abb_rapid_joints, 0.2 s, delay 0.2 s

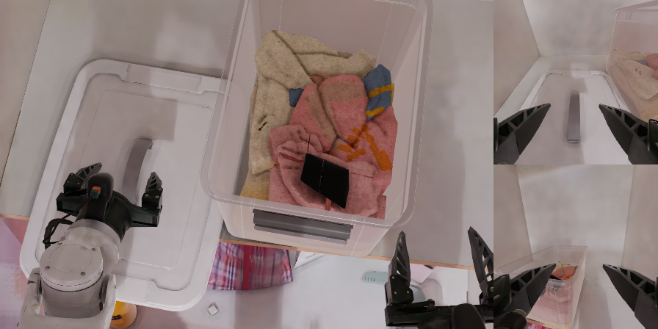R joints -110 -84 90 -110 7 0 10, 472 -161 287, 98 22 1, 22 -98 -2, 79. L joints 81 -81 -93 -70 -4 18 -6, 573 279 100, 87 -1 -50, -1 -100 0, 79. Camera 120 14 1210, 41 7 -91, 17 -99 0
T_ROB_R: MoveAbsJ [-109.5,-84.2,89.6,-109.8,6.7,0.2,10.0], vmax, fine, tool0;
T_ROB_R: g_MoveTo 78.8;
T_ROB_L: MoveAbsJ [81.1,-81.4,-92.9,-69.5,-4.2,18.3,-6.3], vmax, fine, tool0;
T_ROB_L: g_MoveTo 78.8;

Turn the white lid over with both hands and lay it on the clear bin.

T_ROB_L: MoveAbsJ [72.1,-81.8,-91.6,-52.8,-3.4,10.6,-6.4], vmax, fine, tool0;
T_ROB_L: g_MoveTo 58.9;
